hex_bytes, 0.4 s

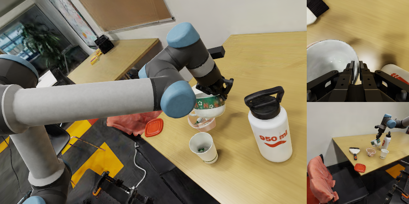R 2 468 496, 10 99 11, 86 -3 -51, 10. Camera 655, -34 56 76, 86 51 0

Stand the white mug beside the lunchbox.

7D58F88816D8A87C5CFFC
